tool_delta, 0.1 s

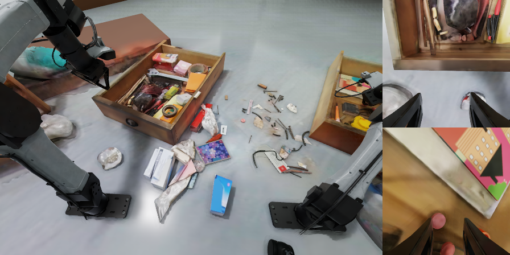R 769 511 507, 37 85 36, 90 -43 8, 34. L -330 328 446, 0 98 20, 89 9 -44, 52. Camera 557, -3 80 60, 100 4 0

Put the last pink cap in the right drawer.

R515505461501501504501 L500500500500500500501
